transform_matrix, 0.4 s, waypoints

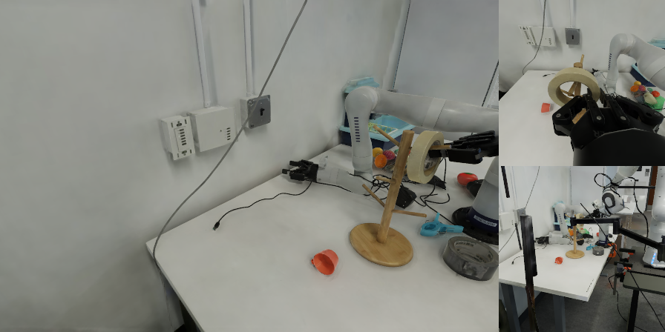R 559 -184 304, 91 -4 -42, -2 -100 6, 22. Camera 428 471 551, 70 -55 -45, -64 -77 -5
matrix: 0.420 -0.017 0.907 0.559 0.048 -0.998 -0.041 -0.184 0.906 0.061 -0.418 0.304; gripper: 0.022

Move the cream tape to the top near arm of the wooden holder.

matrix: 0.407 -0.030 0.913 0.575 0.031 -0.998 -0.047 -0.185 0.913 0.048 -0.406 0.289; gripper: 0.000
